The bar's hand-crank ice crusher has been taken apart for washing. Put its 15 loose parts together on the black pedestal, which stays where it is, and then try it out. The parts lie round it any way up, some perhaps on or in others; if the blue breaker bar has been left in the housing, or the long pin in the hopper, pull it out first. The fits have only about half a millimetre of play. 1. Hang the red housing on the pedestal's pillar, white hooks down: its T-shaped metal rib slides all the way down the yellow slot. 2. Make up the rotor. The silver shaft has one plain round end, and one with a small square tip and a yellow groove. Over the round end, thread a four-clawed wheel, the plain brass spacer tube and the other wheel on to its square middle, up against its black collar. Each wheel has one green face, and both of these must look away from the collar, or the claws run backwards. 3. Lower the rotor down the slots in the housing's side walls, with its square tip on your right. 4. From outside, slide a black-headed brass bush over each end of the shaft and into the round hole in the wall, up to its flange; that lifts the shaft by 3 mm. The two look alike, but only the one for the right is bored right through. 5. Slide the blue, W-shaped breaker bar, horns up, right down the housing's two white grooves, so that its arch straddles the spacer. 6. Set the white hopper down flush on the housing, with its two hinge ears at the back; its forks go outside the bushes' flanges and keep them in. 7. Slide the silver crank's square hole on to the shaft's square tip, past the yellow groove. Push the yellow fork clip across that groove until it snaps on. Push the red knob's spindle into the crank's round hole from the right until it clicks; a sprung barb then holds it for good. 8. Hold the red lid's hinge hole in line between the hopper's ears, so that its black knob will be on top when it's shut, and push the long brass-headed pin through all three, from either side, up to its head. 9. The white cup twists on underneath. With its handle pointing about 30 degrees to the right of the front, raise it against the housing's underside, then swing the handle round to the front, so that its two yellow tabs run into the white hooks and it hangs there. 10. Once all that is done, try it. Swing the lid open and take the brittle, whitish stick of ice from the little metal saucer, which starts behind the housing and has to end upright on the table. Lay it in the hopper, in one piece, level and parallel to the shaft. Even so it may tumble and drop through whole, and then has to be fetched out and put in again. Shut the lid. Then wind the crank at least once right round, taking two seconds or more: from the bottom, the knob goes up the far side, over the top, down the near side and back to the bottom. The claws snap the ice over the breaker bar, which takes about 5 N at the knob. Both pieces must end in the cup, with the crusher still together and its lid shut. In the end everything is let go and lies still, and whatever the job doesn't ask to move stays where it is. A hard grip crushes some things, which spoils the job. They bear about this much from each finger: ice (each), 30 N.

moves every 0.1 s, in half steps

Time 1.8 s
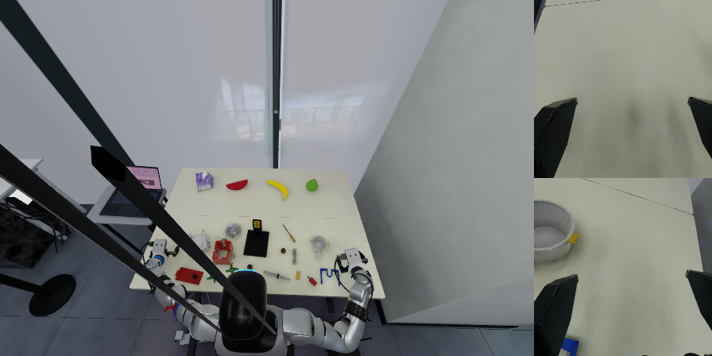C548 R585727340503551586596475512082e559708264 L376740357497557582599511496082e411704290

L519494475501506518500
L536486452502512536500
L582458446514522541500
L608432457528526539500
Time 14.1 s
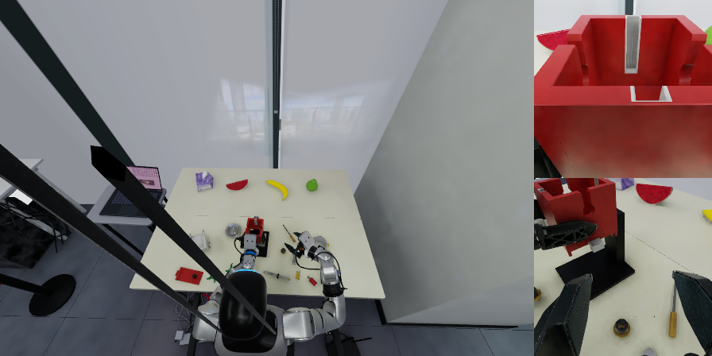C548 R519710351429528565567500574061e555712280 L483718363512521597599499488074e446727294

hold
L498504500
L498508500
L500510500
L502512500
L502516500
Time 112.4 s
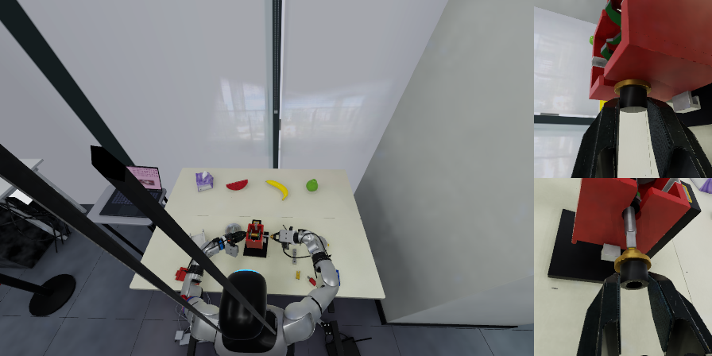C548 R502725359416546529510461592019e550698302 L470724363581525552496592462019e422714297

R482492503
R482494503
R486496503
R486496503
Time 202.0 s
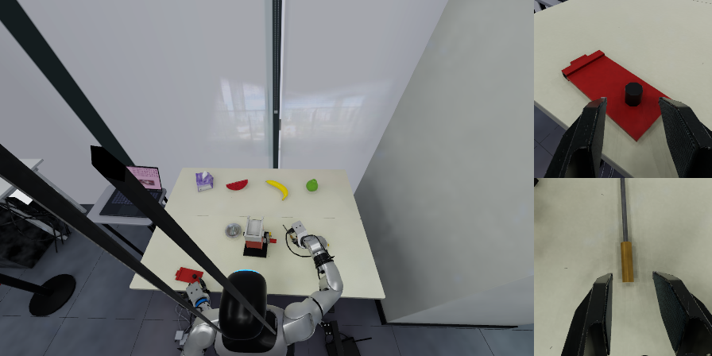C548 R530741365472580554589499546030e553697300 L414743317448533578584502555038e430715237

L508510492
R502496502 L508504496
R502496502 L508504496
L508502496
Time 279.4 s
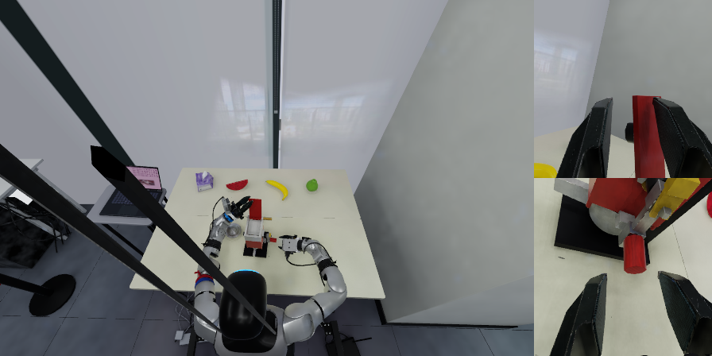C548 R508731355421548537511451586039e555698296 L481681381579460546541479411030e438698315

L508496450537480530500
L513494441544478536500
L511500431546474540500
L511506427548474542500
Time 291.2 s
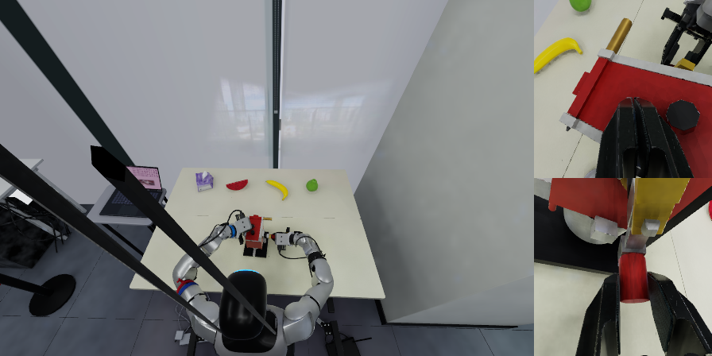C548 R501734364422550537509449586020e546701305 L482705361568555548534534412002e422689309

R503492514 L485556489480496509500
R503490516 L485556489480496509500
R503490514 L485556489480494509500
R503488514 L485556489480494509500
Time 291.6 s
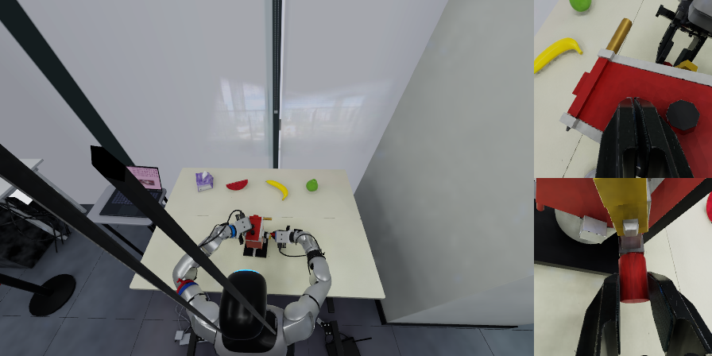C548 R501733366422550537509450586020e544700307 L482705361568555548534534412001e422689309

R503486514 L485558489480496509500
R503486514 L485558489480494509500
R503486514 L485556489480496509500
R501484514 L485556489480494509500
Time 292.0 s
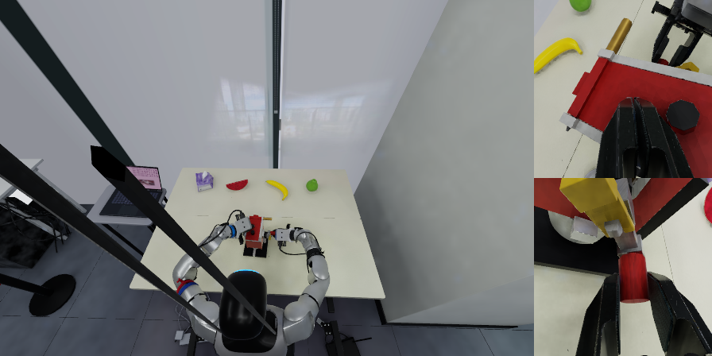C548 R501732368422550537508450586020e543700308 L482705361568555548534534412001e422689309

R501484512 L485556489480494509500
R501482512 L485556489480496509500
R501480512 L485556489480494509500
R501478512 L485556489480494509500
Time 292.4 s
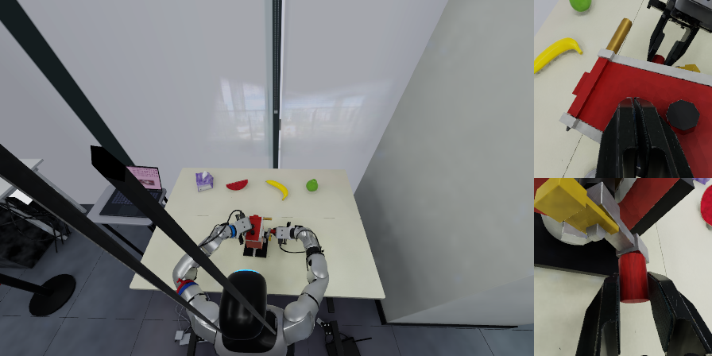C548 R502730369422551537509450586020e542699309 L482705361568555548534534412001e422689309

R500480510 L485556489480496509500
R498478508 L485556489480494509500
R498478508 L485556489480496509500
R498478508 L485556489480496509500
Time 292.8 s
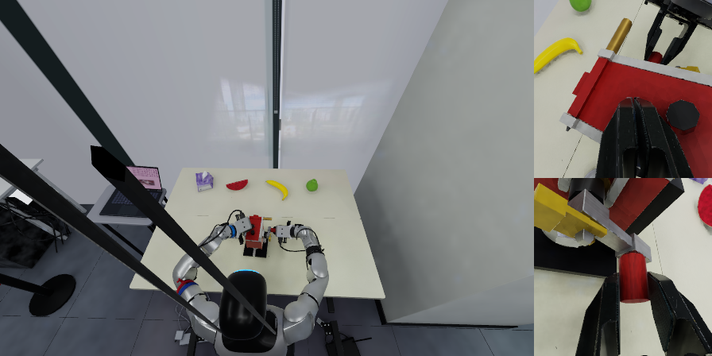C548 R502728370422551537509451587020e542698309 L482705361568555548534534412001e422689309

R498478506 L485556489480494509500
R498478506 L485556489480494509500
R498480504 L485556489480496509500
R496478504 L485556489480494509500
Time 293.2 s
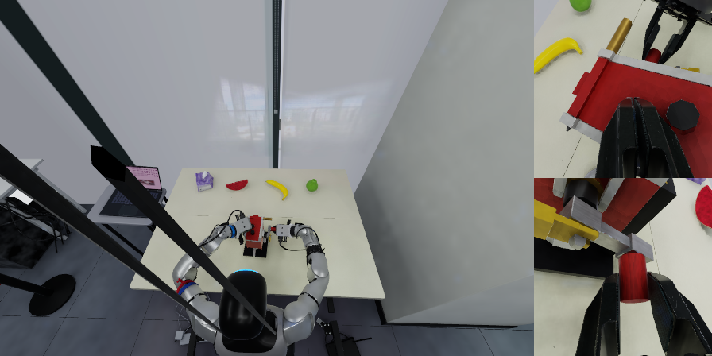C548 R502727370423551537509451587020e542697309 L482705361568555548534534412001e422689309

R496478504 L485554489480494509500
R496478504 L485554489480496509500
R498478504 L485554489480494509500
R498478502 L485554489480496509500
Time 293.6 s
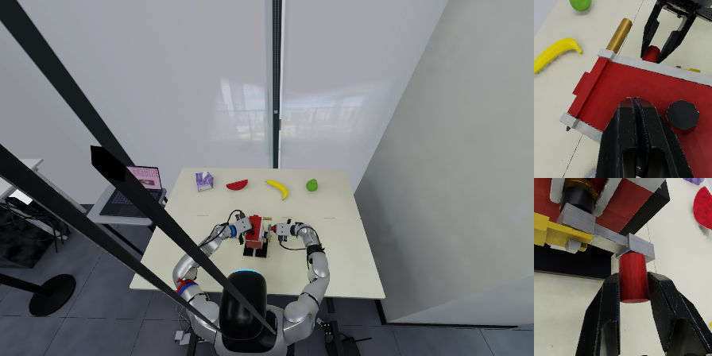C548 R502725370423551538510451587020e543696309 L482705361568555548534534413001e422689309

R496478502 L485554489480496509500
R496478500 L485554489480496509500
R496478500 L485554489480496509500
R500500500500500500490 L485554489480496509500
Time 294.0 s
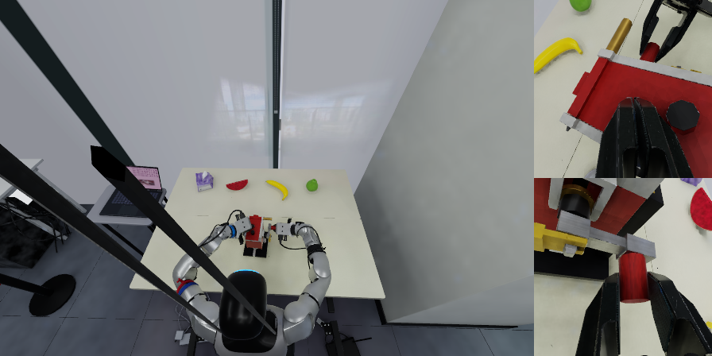C548 R502724370423551538510451586020e544695309 L482705361568555548534534413001e422689309

R500500500 L485554489480496509500
L485554489480496509500
L485556489480494509500
L485556489480496509500
R496480498502498504490 L485556489480496509500
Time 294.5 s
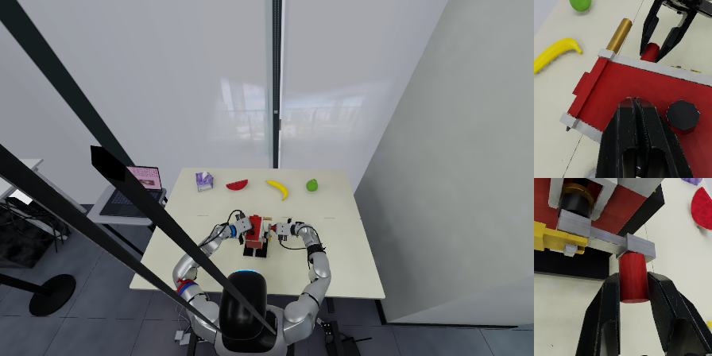C548 R502724370423551538510451587020e544695309 L482705361568555548534534412001e422689309

R494464496504498506490 L485556489480496509500
R493454488502498506490 L485556489480494509500
R493448482502498506490 L485556489480496509500
R491456472 L485556489480496509500
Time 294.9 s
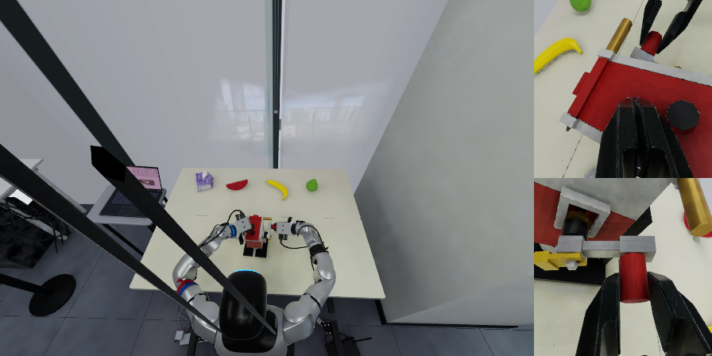C548 R502718368422550538510450586020e548693307 L482705361568555548534534412001e422689309

R490464466 L485556489480496509500
R490474460 L485556489480494509500
R490480456 L485556489480496509500
R488490454 L485556489480496509500
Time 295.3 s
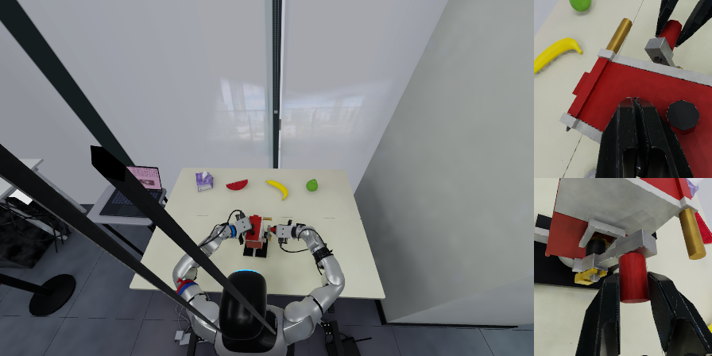C548 R501713361422549539510449586020e554690302 L482705361568555548534534412001e422689309

R488498454 L485558489480496509500
R490506456 L485558489480494509500
R492514456 L485558489480494509500
R492522462 L485558489480494509500
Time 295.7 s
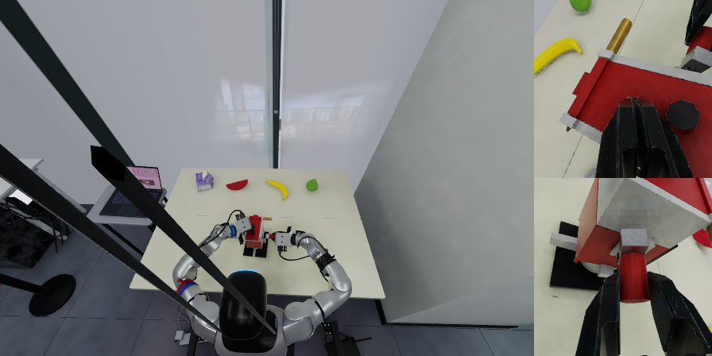C548 R500715353421549537510450586020e557689297 L482705361568555548534535413001e422689309

R495528468 L485558489480494509500
R497534476 L485558489480494509500
R497538482 L485558489480494509500
R498538492 L485558489480494509500
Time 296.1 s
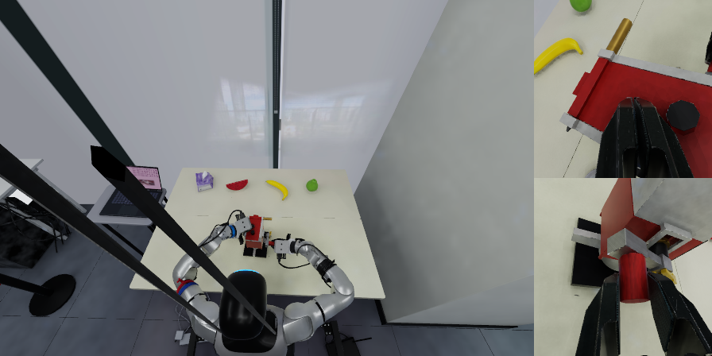C548 R499721349421549537510451587020e559691294 L482705361568555548534535413001e422689309

R500540498 L483558489480494509500
R500540508 L483558489478496509500
R503542514 L483556489478494507500
R503538522 L485556489480496509500
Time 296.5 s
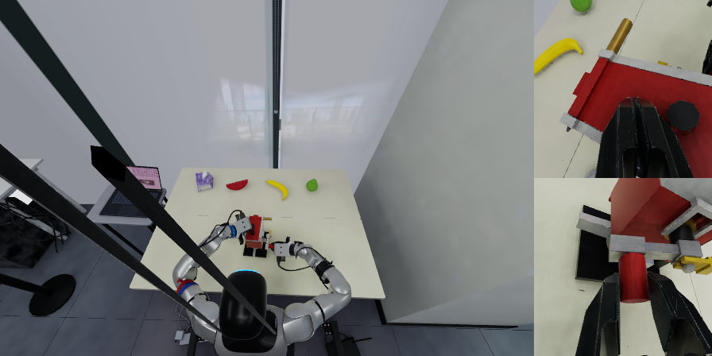C548 R499729349421549537510451586020e557695295 L482705361568555549534535413001e422689309

R505536528 L485556489480496509500
R506530536 L485556489480496509500
R508524540 L485556489480496509500
R508514540 L485558489480496509500
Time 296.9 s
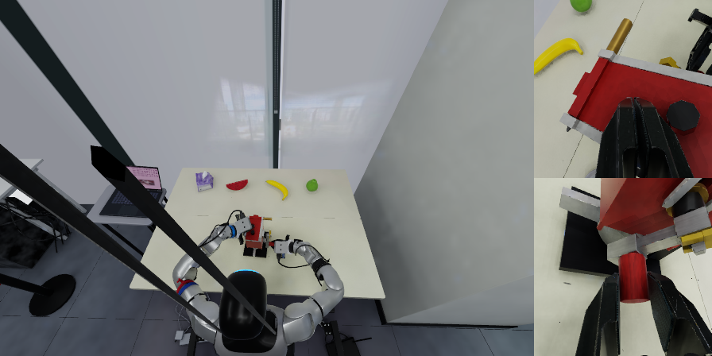C548 R499734355421549537510451586020e553699299 L482705361568555549534535413001e422689309

R508508536 L485558489480496509500
R507504532 L485558489480496509500
R505500520 L485558489478494509500
R505498516 L485558487478496509500
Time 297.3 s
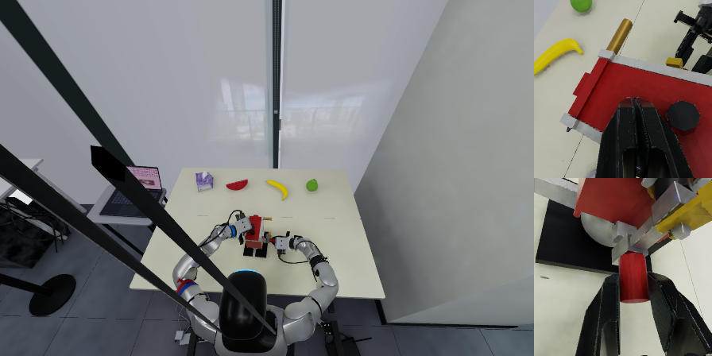C548 R500735360421549537510450586020e550701302 L482705361568555549534535413001e422690309

R503496516 L485558487478496509500
R503494520 L485556487480496509500
R503494520 L485556489480496509500
R503494518 L485556489478496509500
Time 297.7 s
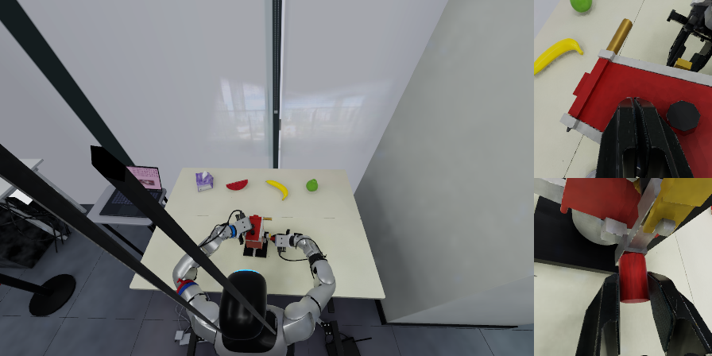C548 R501735362421549537509450586020e548701304 L482705361568555548534535413001e422690309

R503494516 L485556489478494509500
R502496510 L485558489480494509500
R500496506 L485558487480494509500
R500498502 L485556489480494509500
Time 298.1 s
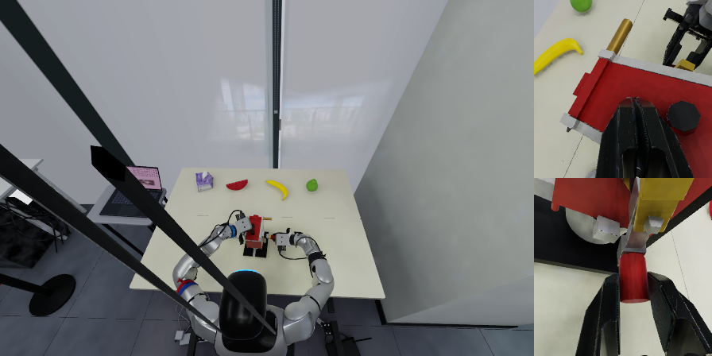C548 R501735363421549537509450586020e547701305 L482705361568555549534535413001e422689309

L483556489478494509500
L483556489478494509500
L485556489480496509500
L483556489480496509500
L485556487480496509500
L485556487480496509500
L485556487478496509500
R498498500500500500519 L483556489478494509500
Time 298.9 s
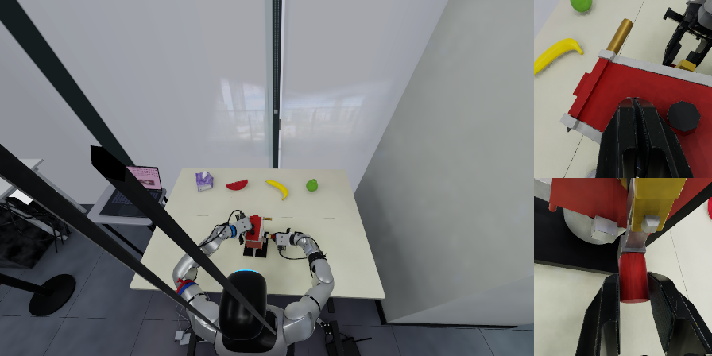C548 R501734364421549538511450586021e547701305 L482705361568555549534535413001e422689309

R500498500500500500519 L485556487478496509500
R498500500500500500515 L485556487480496509500
L483556489480496509500
L485556487478496509500
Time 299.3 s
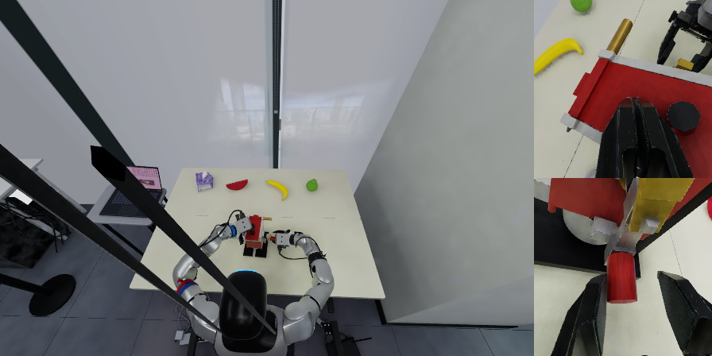C548 R501734364421549538511450586038e547701304 L482705361568555549534535413001e422689309

L485556487478496509500
L485556487478496509500
R508494496 L487540489482498507500
R516490491 L491526488486500505500
R523484487 L491508488490502500500
R527480487 L491494488494504498500
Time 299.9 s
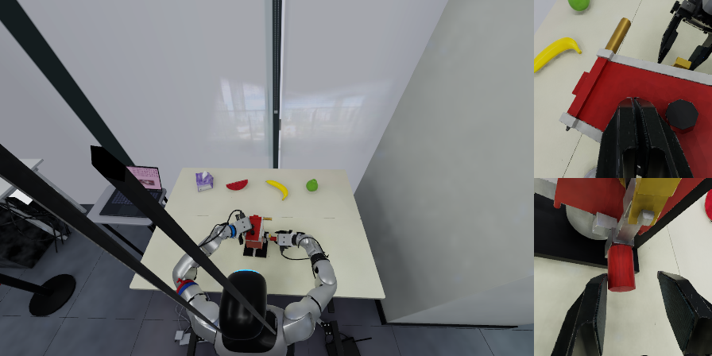C548 R504733362422549538511450586038e549699303 L482705361568556547533534412001e421689308

R535470482 L473486485496506494538
R541462478 L457478484500506490538
R541458476 L451474482503506488524
R535462478 L459474482503506488506
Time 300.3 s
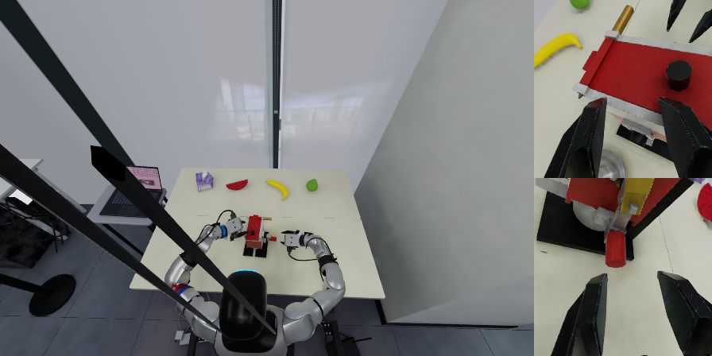C548 R512727359422549538511450586038e554696299 L473703359571554545533532411038e416688304

R529468483 L467476481503506488500
R518480489 L483484487504506490500
R506490496 L486486491504504492500
R502496498 L484488491502504494500
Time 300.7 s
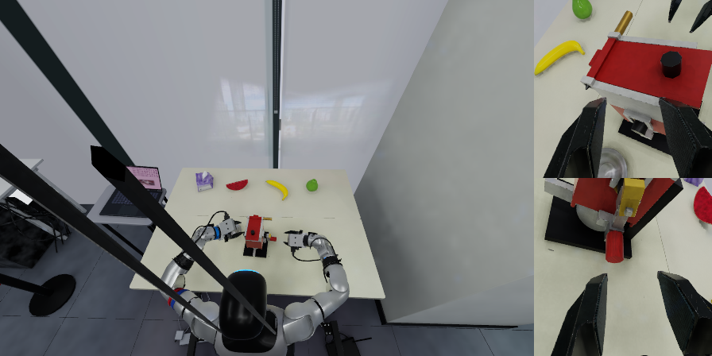C548 R514724357421549538511450586038e556694297 L469700357574550545532532411039e413688300

R504498500 L480490493500502494500
R504498500 L484492493500502494500
R504500500 L484492495
L484492495500500494500
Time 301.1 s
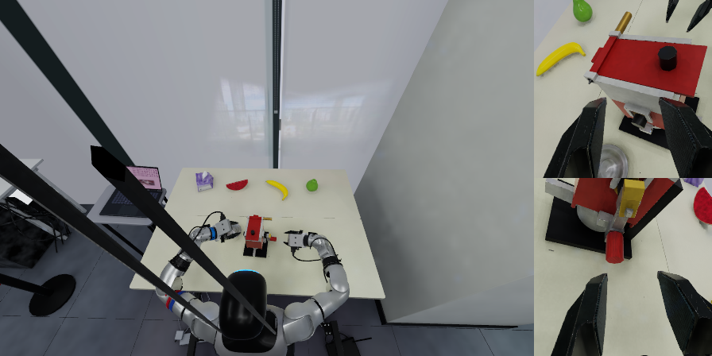C548 R514723357421549538511450586038e557694297 L466699356576548544531532411039e411687298

L484492495500500494500
L486494495
L492496496
L496498498
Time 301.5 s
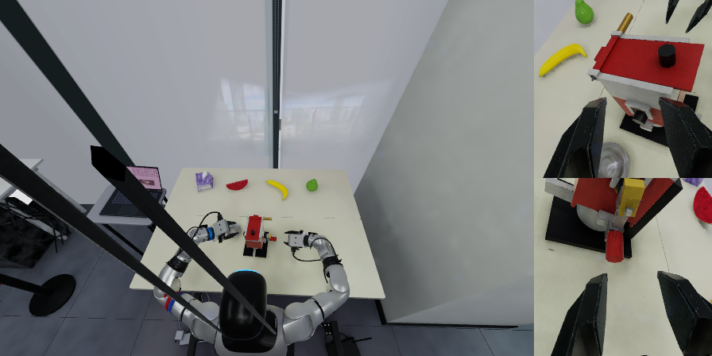C548 R514723357421549538511450586038e557694297 L465698355577547544531532411039e411687296

hold
hold
hold
hold
hold
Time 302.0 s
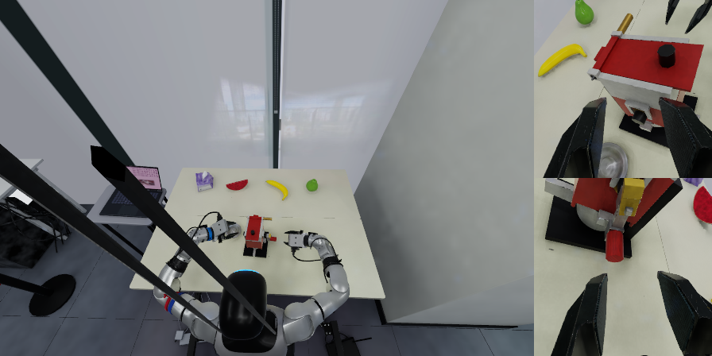C548 R514723357421549538511450586038e557694296 L465698355577546544532531411039e410687296

hold
hold
hold
hold
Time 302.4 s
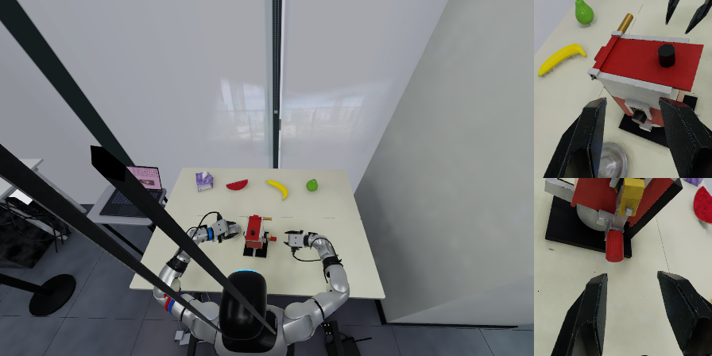C548 R514723357421549538511450586038e557694296 L465698355577546544532531411039e410687296

hold
hold
hold
hold
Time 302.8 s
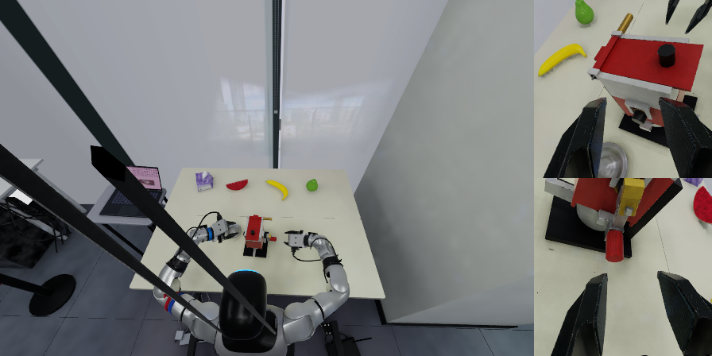C548 R514723357421549538511450586038e557694296 L465698355577546544532531411039e410687296

done
